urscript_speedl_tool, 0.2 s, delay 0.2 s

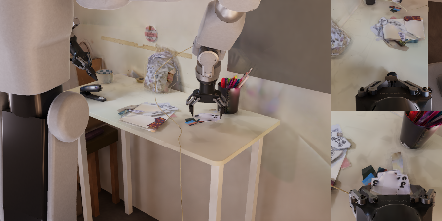R 142 561 1268, 6 93 37, 99 0 -15, 91. L -280 511 1532, 58 77 -29, -44 0 -90, 0. Camera 596, 0 39 92, 100 0 0

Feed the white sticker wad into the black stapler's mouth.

speedl(in_tool([0.060, -0.131, 0.024, 0.11, 0.04, -0.28]), a=5) # right
rq_move(129) # right
speedl(in_tool([0.000, 0.000, 0.000, 0.00, 0.00, 0.00]), a=5) # left
rq_move(255) # left
